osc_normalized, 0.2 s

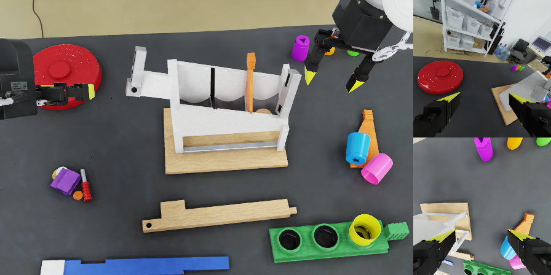R 729 -209 123, -20 29 -93, -6 -96 -29, 85. L 690 274 183, 55 -50 -67, -33 -86 38, 85. Camera 182 68 842, 52 -3 -85, -7 -100 0

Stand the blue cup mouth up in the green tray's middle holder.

[-0.080, -0.078, -0.054, -0.068, 0.210, -0.076, -1.00, 0.000, 0.000, 0.000, 0.000, 0.000, 0.000, -1.00]
